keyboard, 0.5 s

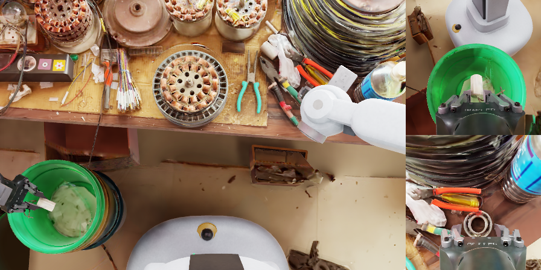R 287 1155 298, 20 94 28, 82 0 -57, 67. L -413 1254 60, 34 93 -15, -41 0 -91, 24. Camera 1583, 0 98 19, 100 0 0

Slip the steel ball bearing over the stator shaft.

R> x52 L> z36
